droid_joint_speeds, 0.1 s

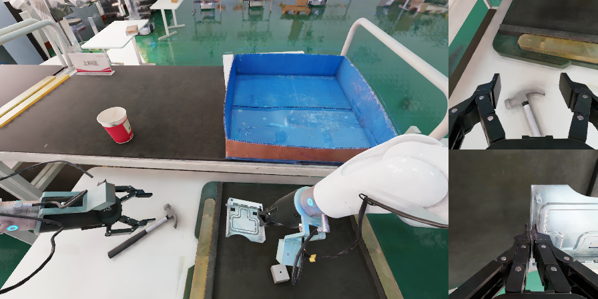R joints 103 -58 -89 80 -97 -64 -38, 487 -121 114, 24 27 -93, 7 95 29, 2. L joints -80 39 48 -42 63 77 16, 511 206 181, 37 -68 -63, -93 -28 -24, 69. Camera 242 -20 696, 69 2 -72, -1 -100 -3

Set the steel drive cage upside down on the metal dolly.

[-0.50, 0.67, 0.40, -0.29, 0.77, 0.49, -1.12, 1.00, -0.19, 0.30, 0.09, 0.45, -0.09, 0.33, -0.42, 0.32]
